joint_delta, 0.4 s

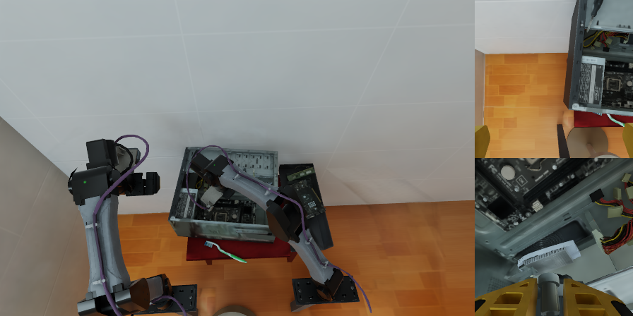R joints 48 133 122 -72 17 -89, 358 50 210, 29 -13 -95, 68 73 11, 13. L joints 12 76 98 -83 7 11, 274 308 428, 48 -2 -88, -1 -100 2, 93. Camera -118 16 1108, 57 -1 -82, -5 -100 -2

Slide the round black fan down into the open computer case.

R502466426509455695487 L500500500500500500501
